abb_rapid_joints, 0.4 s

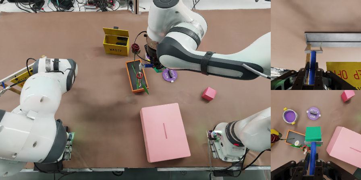R joints 32 -3 24 -109 1 107 115, 295 -64 372, 0 0 -100, -84 -54 0, 16. L joints 54 -44 -76 -161 150 186 -32, 353 538 146, 58 39 -71, -56 83 0, 15. Camera -77 22 1045, 34 0 -94, -1 -100 0
T_ROB_R: MoveAbsJ [32.3,-3.4,23.7,-109.1,1.1,106.9,114.9], vmax, fine, tool0;
T_ROB_R: g_MoveTo 15.6;
T_ROB_L: MoveAbsJ [53.9,-44.0,-75.8,-161.1,149.9,186.3,-32.3], vmax, fine, tool0;
T_ROB_L: g_MoveTo 15.2;

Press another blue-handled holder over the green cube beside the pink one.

T_ROB_R: g_MoveTo 0.0;
T_ROB_L: MoveAbsJ [54.8,-42.8,-76.4,-160.7,150.0,185.9,-31.6], vmax, fine, tool0;
T_ROB_L: g_MoveTo 0.2;
